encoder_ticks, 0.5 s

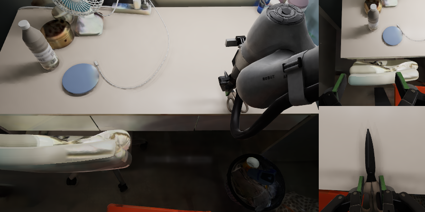R joints 1 15 15 -140 -13 159 23, 485 -233 799, 9 1 -100, 11 -99 0, 32. L joints 6 -63 7 -160 2 127 12, 353 452 1144, 50 2 -86, 1 -100 -1, 90. Camera 92 2 1445, 46 2 -89, 1 -100 -1
2056,2218,2222,456,1899,3857,2314,32,2114,1335,2128,228,2072,3498,2179,90

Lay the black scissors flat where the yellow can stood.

2078,2220,2163,400,1866,3935,2395,10,2114,1335,2128,228,2072,3498,2179,90
